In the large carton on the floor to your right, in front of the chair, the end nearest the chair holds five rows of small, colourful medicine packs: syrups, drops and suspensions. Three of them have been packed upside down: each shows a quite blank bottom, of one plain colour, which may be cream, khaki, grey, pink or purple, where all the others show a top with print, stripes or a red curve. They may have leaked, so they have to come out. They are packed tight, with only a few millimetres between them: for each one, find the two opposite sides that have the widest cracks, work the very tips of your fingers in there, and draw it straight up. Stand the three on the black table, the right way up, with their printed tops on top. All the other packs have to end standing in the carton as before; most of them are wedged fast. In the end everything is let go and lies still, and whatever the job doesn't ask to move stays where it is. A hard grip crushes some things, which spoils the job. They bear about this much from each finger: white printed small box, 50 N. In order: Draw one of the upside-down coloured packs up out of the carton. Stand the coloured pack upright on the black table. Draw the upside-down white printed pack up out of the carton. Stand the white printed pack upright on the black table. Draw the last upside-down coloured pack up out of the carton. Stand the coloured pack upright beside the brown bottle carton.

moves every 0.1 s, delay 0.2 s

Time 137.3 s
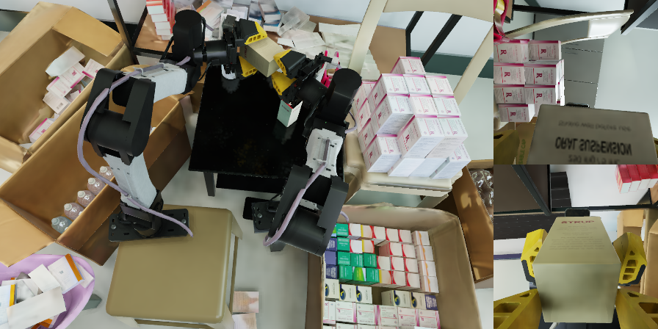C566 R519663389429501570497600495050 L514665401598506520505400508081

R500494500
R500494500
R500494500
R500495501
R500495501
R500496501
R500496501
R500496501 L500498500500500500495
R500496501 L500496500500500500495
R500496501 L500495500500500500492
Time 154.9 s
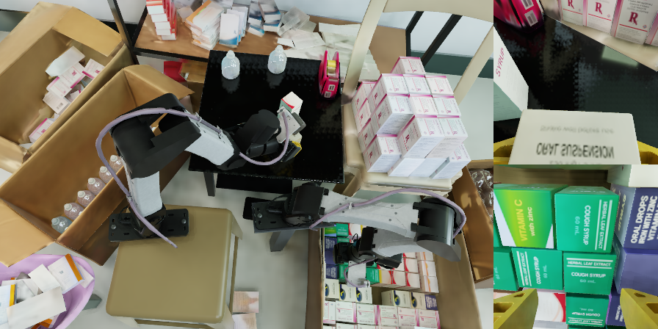C566 R594798300505600499400505506058 L537713366572554544553499415046

R454505509502504513494
R454505509502503513494
R453506509502503513493
R453506509502504512495
R453506509502504512500
R454505509501503512500
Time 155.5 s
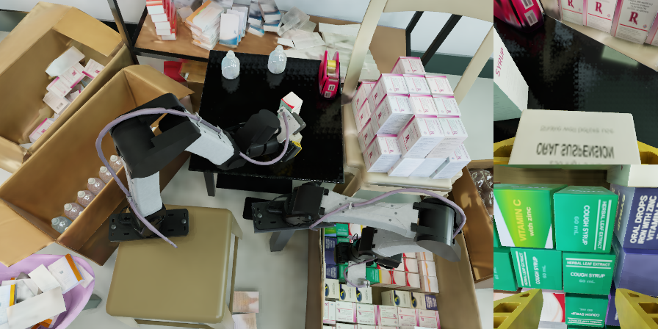C566 R594798300505600499400505506050 L537713366572554544553499415046

R455504509502503512500
R455504509502503513500
R455504509502503512500
R454504509502503513500
R454504509502503513500
R454504509502503513500
R455504509502503512500
R455504509502503512500
R454504509502503513500
R454504509502503513500
R454504509502503513500
R454504509502503512500
R455504509502503512500
R461503507501503511500
R463502507501503510500
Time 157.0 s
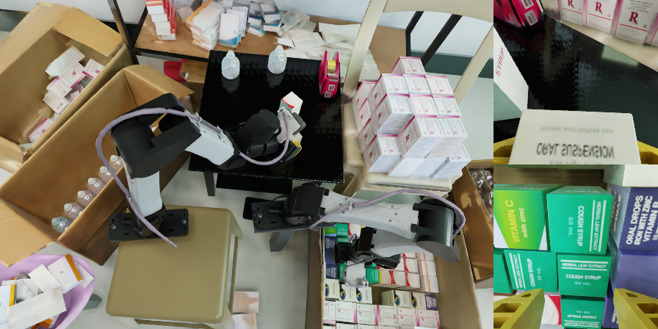C566 R593799300505600500400505506048 L537713366572554544553499415046

R465501507501503510500
R464501507501503510500
R465501507501503509500
R466501507501503509500
R464501507501503510500
R464501507501503510500
R465501507501503510500
R465501507501503509500
R464501507501503510500
R460501508501503511500
R458501508501503511500
R456501509501504511500
R454501509502504512500
R454501509502504512500
R456500508501504511500
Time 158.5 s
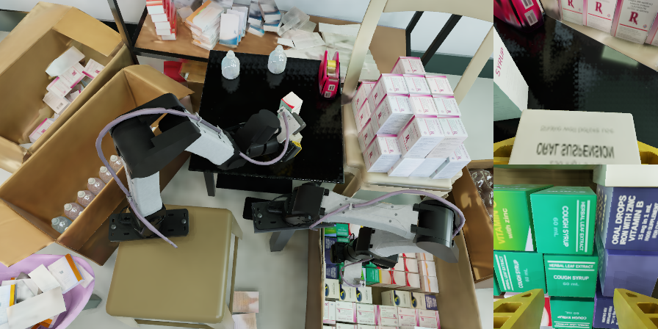C566 R590799300502600499400502506048 L537713366572554544553499415046

R455500509501504512500
R455500508501504512500
R456500508501504511500
R456499508501504511500
R457499508501504511500
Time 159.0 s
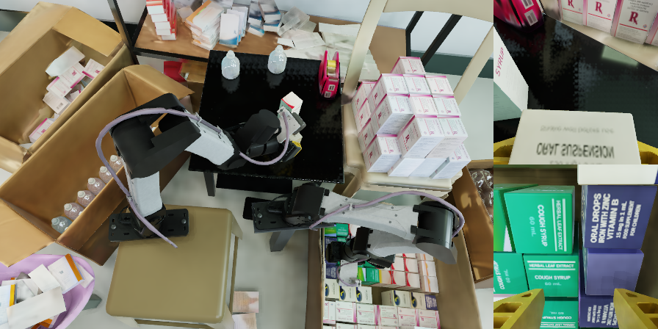C566 R586799300499600500400499507048 L537713366572554544553499415046

R462499508501504510500
R464499507501504509500
R465499507501504509500
R465499507501504509500
R464499508501504509500
R465499508501503509500
R464499508501503510500
R465499508501503510500
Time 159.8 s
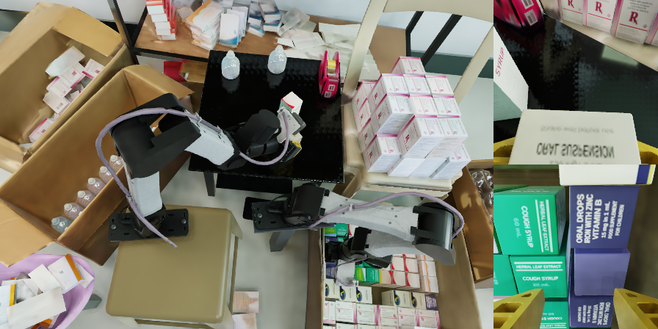C566 R584799301498600500400498508048 L537713366572554544553499415046

R465499508501503509500
R466499507501504509500
R465499508501503509500
R465499508501503509500
R465499508501504510500
R465499508501503510500
R465499508501503509500
R466499507501504509500
R465499508501504509500
R465499508501503509500
R465499508501503510500
R465499508501503510500
R465499508501503509500
R466499507501504509500
R465499508501503509500
R465499508501503509500
R465499508501504509500
R464500508501504509500
R463501508501504509500
R461503509501504510500
R459503509501504510500
R460504508501505509500
R461504508501505509500
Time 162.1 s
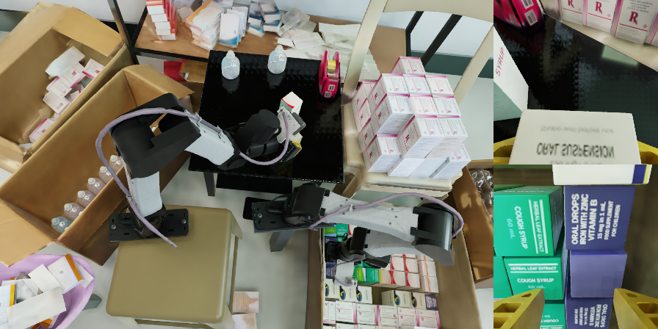C566 R583800301497600500400497508048 L537713366572554544553499415046

R460503508501505509500
R461502508501504509500
R463500508501504509500
R463500508501504509500
R465499508501504509500
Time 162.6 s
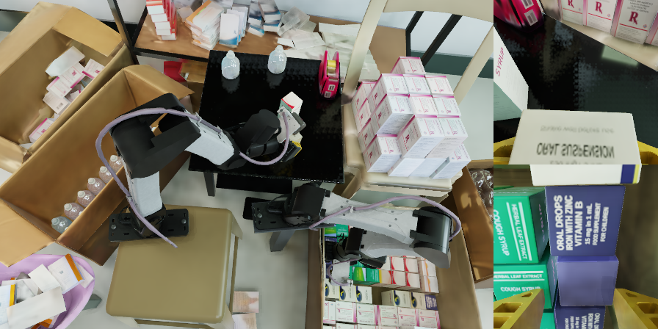C566 R581803301497600500400497509048 L537713366572554544553499415046

R465498508501504509500
R465498507501504509500
R465498507501504509500
R465498508501504509500
R466497508501504509500
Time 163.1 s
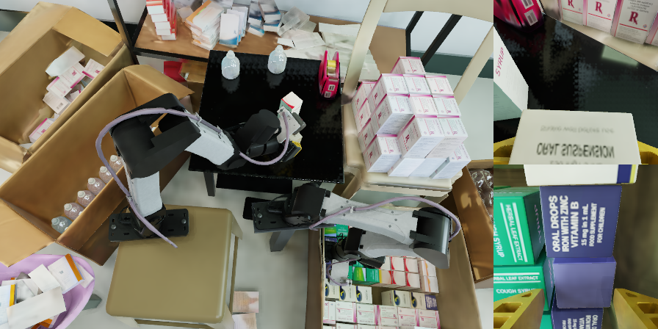C566 R581803301497600500400497509048 L537713366572554544553499415046

R466497508501504509500
R466497508501504509500
R466497508501504509500
R466497508501504509500
R471498507501503508500
R479499505501502506500
R479499505501501506500
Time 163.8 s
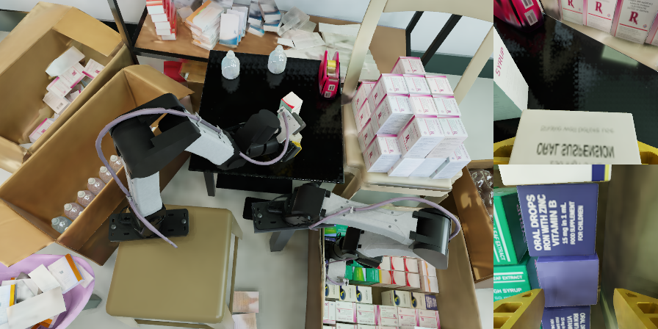C566 R578803301495600499401495511048 L537713366572554544553499415046

R479499505501501506500
R479499506501500506500
R480499506501500506500
R479499506501500506500
R480499506502500506500
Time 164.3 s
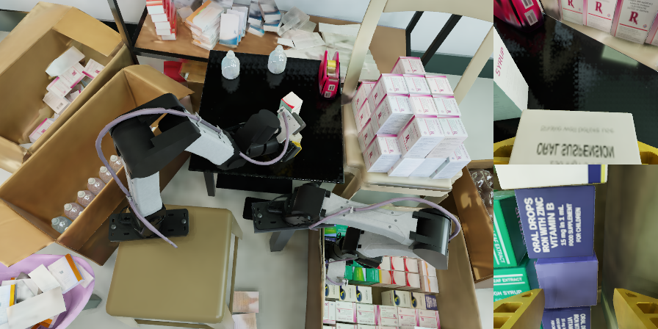C566 R578803301495600499401495512048 L537713366572554544553499415046

R480499506502500506500
R480499506502500506500
R480499506502500505500
R480499506502500505500
R480499506502499506500
R480499507502499506500
R480499506502499506500
R484499505501498504509
R487499504501498503509
R487499504502498504506
R487499504502497504500
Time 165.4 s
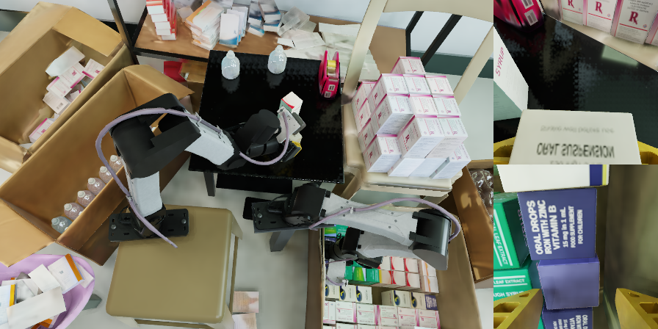C566 R579803301497600499401497513055 L537713366572554544553499415046

R490499503502497503500
R492499502501496503500
R494499502501496502500
R496498501501496502500
R496498501501496502500
R496499501501496502500
R496499501501496502500
R496498501501496502500
R496498501501496502500
R496498501501496502500
R496498501501496502500
R496498501501496502500
R496498501501497502500
R496499500501497502500
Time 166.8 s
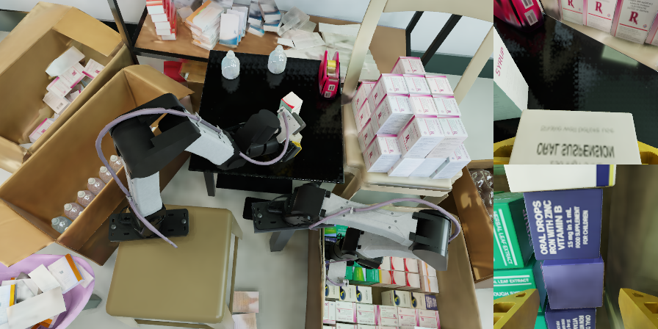C566 R579803301497600499401497512056 L537713366572554544553499415046

R496500500
R496501501
R496502501
R496503501
R495504501500499503500
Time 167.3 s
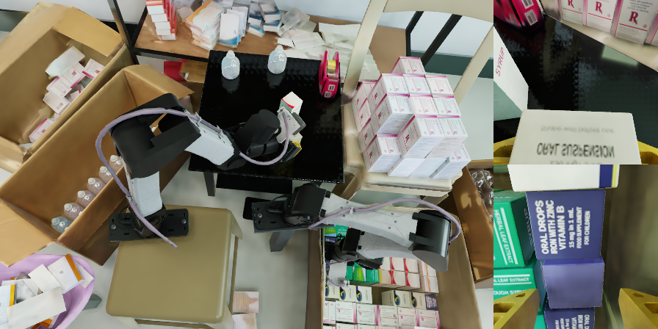C566 R579802301497600500401497510056 L537713366572554544553499415046

R495504501
R496504501
R496504501
R495504501
R495504501
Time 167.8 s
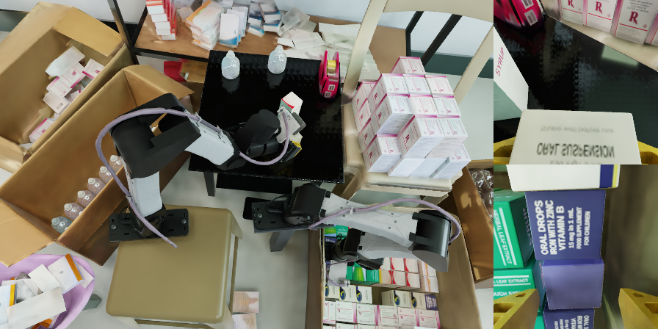C566 R579803301496600500401496510056 L537713366572554544553499415046

R495504501
R495504501
R495504501
R495503501
R495502501
R495501501
R495501501
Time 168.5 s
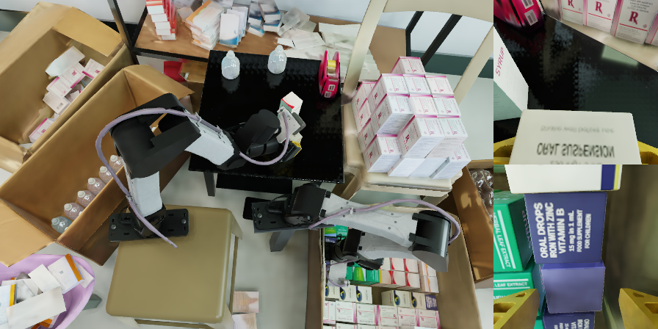C566 R579803300495600500401495509056 L537713366572554544553499415046

R496502501501500501495
R496505502501500501495
R496506502501500501495
R498505502501501501495
R498503502501501501495
R499502501
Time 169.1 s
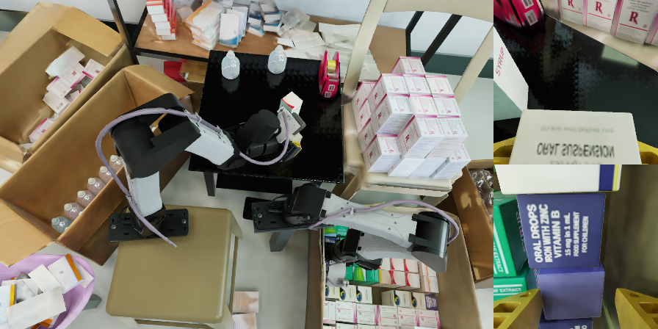C566 R578805301495600500401495509049 L537713366572554544553499415046

hold
hold
R499502501
R499503501500501499500
R499504501
R498505501
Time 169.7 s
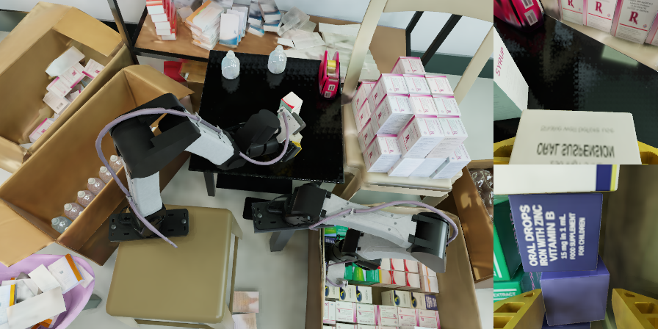C566 R578806301494600500401494509046 L537713366572554544553499415046

R498505501
R497504501
R497504502
R497504502501501499500
R496504502
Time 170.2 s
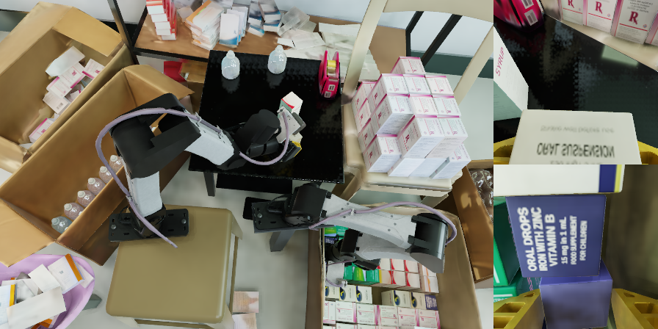C566 R578807301495600499401495509045 L537713366572554544553499415046

R496504502
R496503502
R496502502
R496502502
R496502502
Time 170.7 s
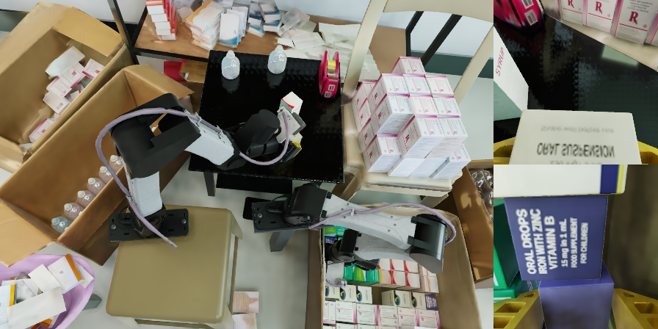C566 R578807300496600499400496509045 L537713366572554544553499415046

R496502502
R496502502
R500500500500500500500
hold
R500499500
R501498500
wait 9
R501498500500500500494
R501498500500500500494
R502498500500500499493
R502498500500500499494
R502498500500500499494
R502498500500500499504
R502498500
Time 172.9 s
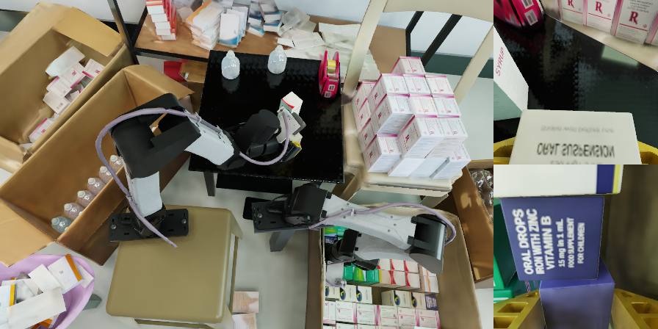C566 R578807300496600499401496509042 L537713366572554544553499415046

R502498500
R502498500
R502498500
R502498499
R501498500
R502498500
R501499500
hold
R501499500
R502499500
R501499500
R502499500
hold
R502499500
hold
R502499500
R501499500
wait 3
L500500500500500500536
L500500500500500500536
L500499500500500499519
hold
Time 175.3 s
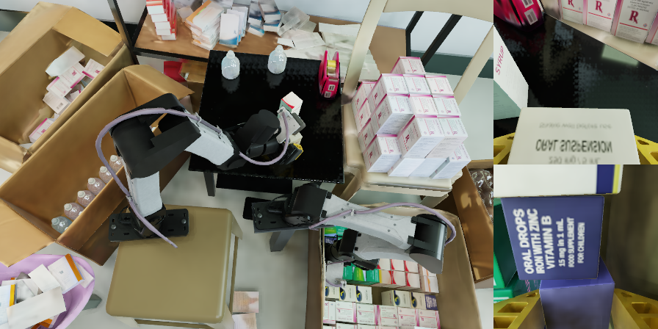C566 R578807300496600499400496509042 L537713365572554544553499415071

hold
L502497501
R502498500 L502497501
R503497500 L502497501
R504491500 L502497501
R505485499 L502498501
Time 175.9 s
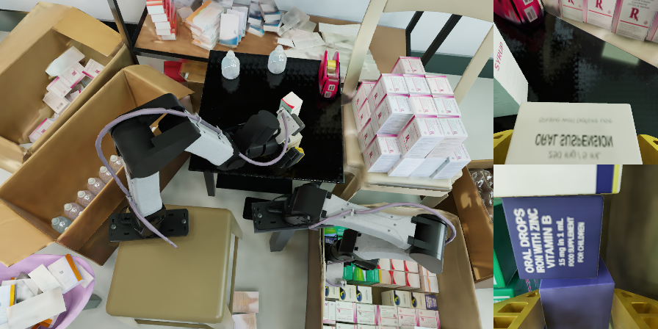C566 R578807300496600499400496509042 L536714365571555544553499415081

R506477499 L502498501
R507472498
R508467498
R510464498
R512463497 L497494498
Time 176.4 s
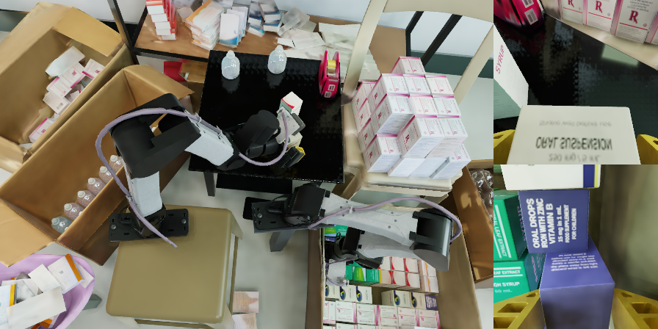C566 R577799301494600500401494509042 L537714365572554544553499415081

R513463496499501497500 L492488496
R516463496499501496500 L488481493
R500500500500500500500 L500500500500500500500
R500500500 L500500500
R504496499 L499507500
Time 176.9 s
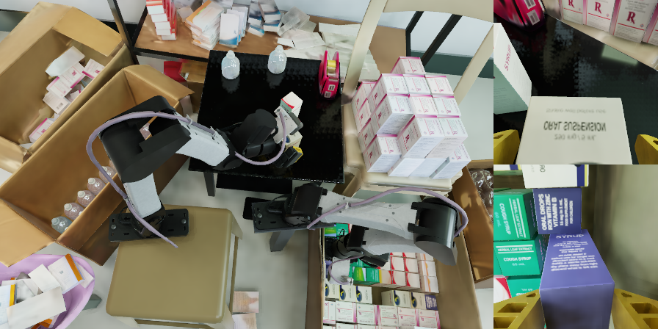C566 R576790301494600499401494509042 L535710364572554544553499415081

R504499499 L499502499
R504499499
R504499499
R507499499
R510499499
R513500498500500500500
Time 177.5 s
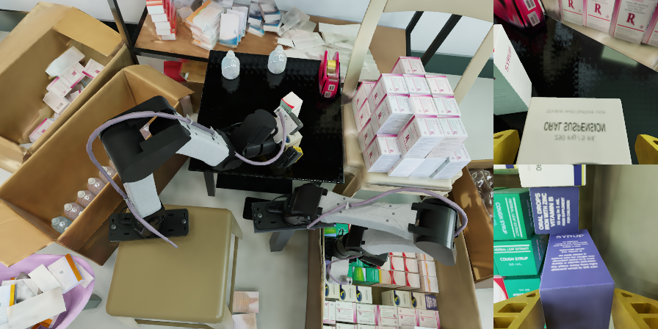C566 R576790301494600499401494509042 L535711364572554544553499415081

R516500497
R519499497
R521499497
R521500496499500497500
R521501496498501496500 L501498501
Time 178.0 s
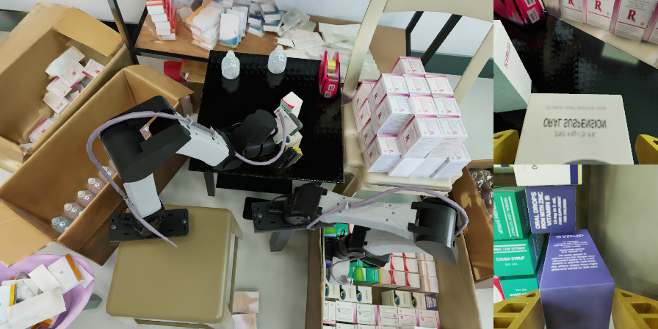C566 R576789301490599501401490508042 L534712364571555544553499415081

R522501495498501496500 L501498501
R521501495498501495500
R521501495498501495500 L501498500
R521501495498501495500 L501498500
R521501495498501495500 L501498501
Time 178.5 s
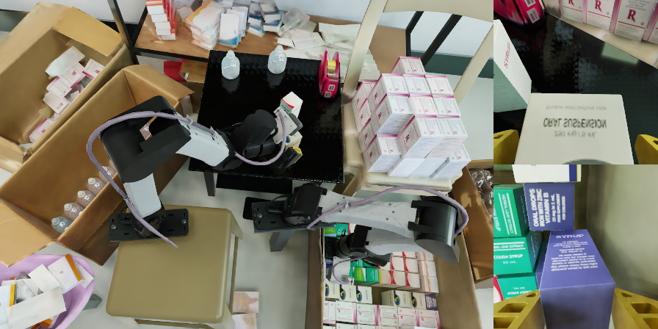C566 R576789301488599501401488508042 L534712364571555544553499415081

R521501495498501495500 L501498501
R521501495498501495500 L501498500
R521501495498501495500 L501498500
R519500495498501496500 L501498500
R514500496499501497500 L501498500
R507500498 L501498500
R503500499
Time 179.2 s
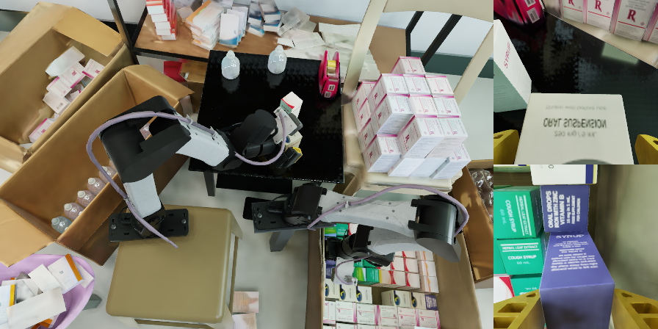C566 R579790301491600500401491508042 L534712364571555544553499415081

R502500499 L501498501
R502500499 L501498501
R502500499
R502500499
R502500499 L501498501
R502500499
hold
hold
L501498500
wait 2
R500494500 L497493498
R500488500 L493487495
R502481499 L489480493
R500477500 L486480492500500499500
R501475500 L484483493497499498500
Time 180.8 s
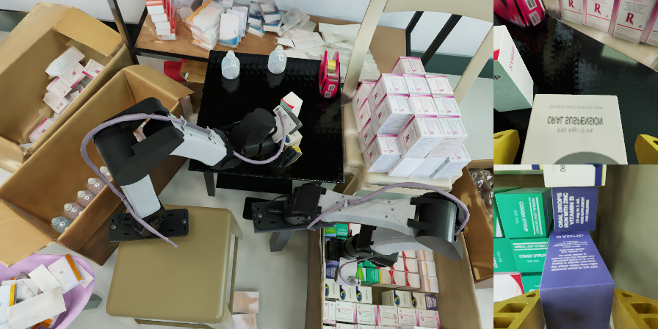C566 R581787300492600500401492508042 L533708363571555544553499415081

R502476500 L483488493495498497500
R500475501 L485494497492497496500
R497475502 L487498500490497495500
R498470503 L490503502489497494500
R502465502 L493503502489497493500
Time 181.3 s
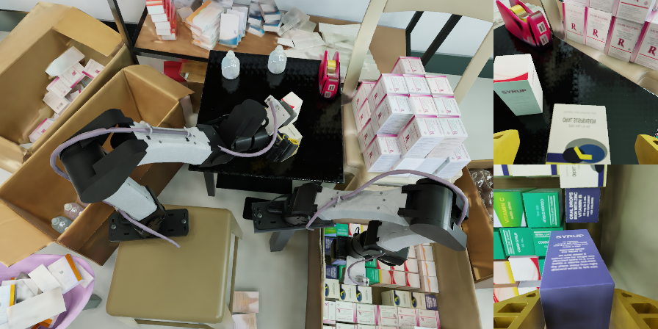C566 R583776299493600499401493509042 L529697363574550545555495416081

R505461502 L495504501489498494500
R506461503500500498500 L496503502490498494500
R506468503 L496503502492499494500
R507468504 L497502502492499494500
R506466505502499499500 L498502502492499495500
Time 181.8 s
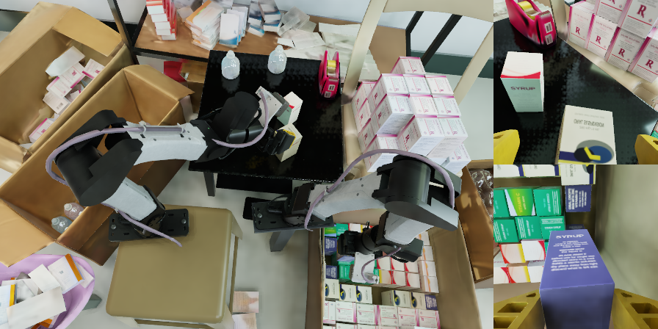C566 R585760299493600499401493510042 L527695365576548543557481420081

R514462504502498496500 L498502502492499495500
R519472501501498494500 L499502501494499496500
R520472503502498493500 L499501502494499496500
R516469507503498495500 L499500503494499495500
R519462508504498494500 L498499505494499494500
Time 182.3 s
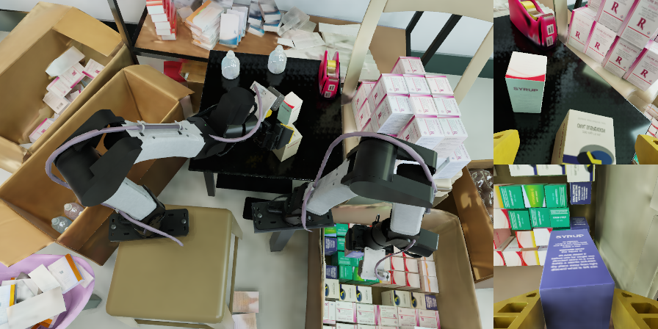C566 R586746300494600500401494510042 L527694367578547542558472423081

R522469505503498492500 L499499503495499495500
R521469507504498491500 L499501502494499496500
R516466510505498492500 L499500503494499496500
R518460512506497491500 L499499505494499495500
R520467509505497491500 L500499504495499495500
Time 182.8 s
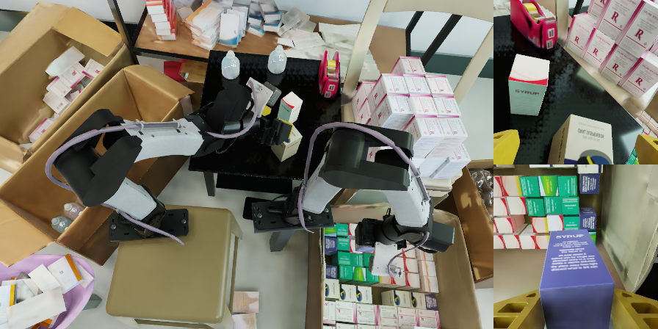C566 R589732302498600504400498509042 L526692368580544541557465426081

R518467511505497491500 L500498504495499495500
R513465513506496491500 L500498505494499495500
R514458515507496489500 L499498506494499494500
R516465512506496489500 L500498505495500495500
R513466514506495490500 L500498504495500495500
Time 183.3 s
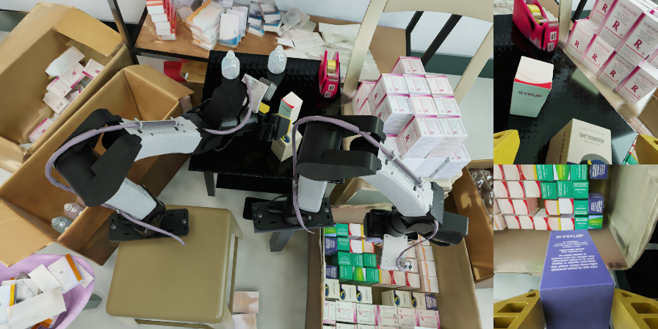C566 R591718305506599508400506508042 L525691370581542541557458429081

R508464517507495491500 L500498505494500495500
R507457520507494489500 L500497506494499495500
R510464516506495489500 L501498505495500496500
R508465518507494489500 L501498505495500495500
R503465522508493490500 L500497506495500495500
